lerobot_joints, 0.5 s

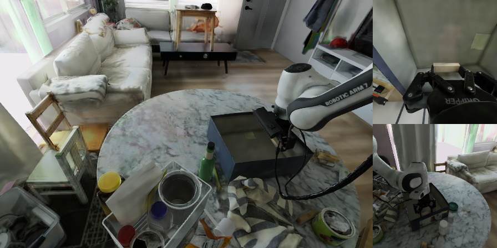R joints -31 24 9 -121 -27 142 121, 514 -248 59, -10 -20 -98, 84 -54 3, 74. Camera 373 423 585, 56 -54 -63, -65 -75 5
{"j1.pos": -30.9, "j2.pos": 24.0, "j3.pos": 8.5, "j4.pos": -121.0, "j5.pos": -27.0, "j6.pos": 141.5, "j7.pos": 120.6, "grip.pos": 83}

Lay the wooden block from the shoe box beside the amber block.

{"j1.pos": -34.8, "j2.pos": 7.2, "j3.pos": 10.0, "j4.pos": -125.8, "j5.pos": -18.9, "j6.pos": 134.8, "j7.pos": 90.7, "grip.pos": 38}
